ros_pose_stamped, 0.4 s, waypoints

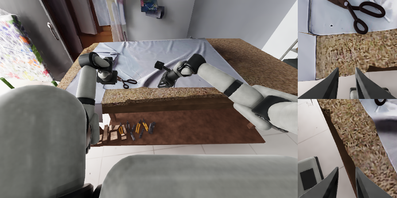R 589 -8 130, 22 57 -79, 94 -35 0, 24. L 599 273 140, 54 0 -84, 0 -100 0, 24. Base. Camera 64 59 551, 70 0 -72, 0 -100 1
right_pose: {position: {x: 0.5885, y: -0.0077, z: 0.1303}, orientation: {x: -0.778, y: -0.538, z: -0.266, w: 0.184}}
right_gripper: {position: 0.0244}
left_pose: {position: {x: 0.5990, y: 0.2727, z: 0.1400}, orientation: {x: -0.960, y: 0.000, z: -0.279, w: 0.001}}
left_gripper: {position: 0.0240}
base: {forward: 0.0000, left: 0.0000, turn_left: 0.000}

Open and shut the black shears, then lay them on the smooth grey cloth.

right_pose: {position: {x: 0.5887, y: -0.0078, z: 0.1305}, orientation: {x: -0.779, y: -0.537, z: -0.268, w: 0.181}}
right_gripper: {position: 0.0240}
left_pose: {position: {x: 0.5992, y: 0.2727, z: 0.1403}, orientation: {x: -0.960, y: 0.000, z: -0.281, w: 0.000}}
left_gripper: {position: 0.0238}
base: {forward: 0.0202, left: 0.0008, turn_left: -0.004}
